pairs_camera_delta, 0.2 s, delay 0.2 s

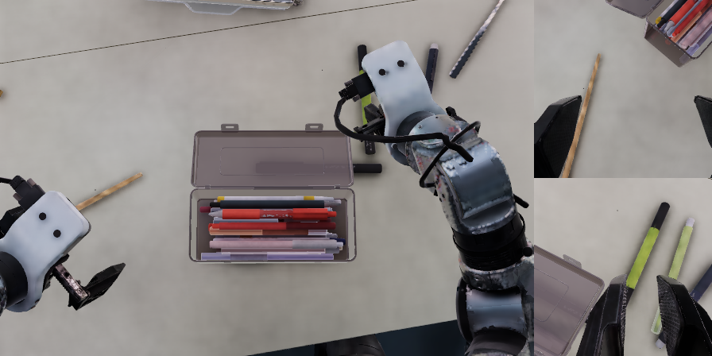R 126 -79 804, -22 -37 90, 90 -44 4, 21. L -176 60 724, 47 -26 84, 68 72 -16, 82. Camera 844, 0 -21 -98

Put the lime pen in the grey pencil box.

R: position x=+33 y=-27 z=+30 rotation rx=+1.8 ry=+0.0 rz=+18.3 grip=+1 | L: position x=+0 y=+0 z=+0 rotation rx=+0.0 ry=+0.1 rz=-0.1 grip=+1
